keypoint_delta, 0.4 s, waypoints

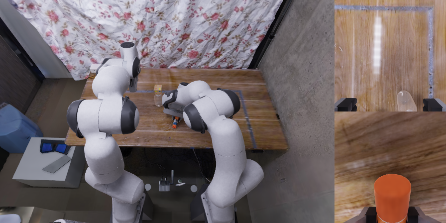R 55 1092 665, -18 94 -30, 96 9 -27, 26. L -200 843 766, -1 100 0, 1 0 100, 69. Camera 1128, -1 83 56, 100 1 0

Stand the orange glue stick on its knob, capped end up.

R511459453491503546472512570 L500500500501500504500500495
